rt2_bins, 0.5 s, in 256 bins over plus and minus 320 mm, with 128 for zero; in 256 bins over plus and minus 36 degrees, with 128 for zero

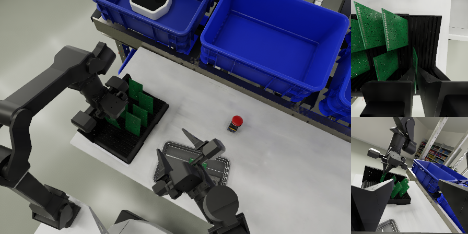R 281 64 240, 55 83 -9, 77 -46 44, 78. L 311 304 110, -9 -11 -99, -99 12 8, 1. Camera 142 -1 770, 35 15 -92, 42 -91 1

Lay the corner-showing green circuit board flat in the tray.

0 128 128 128 128 128 128 24 115 120 146 120 127 156 255
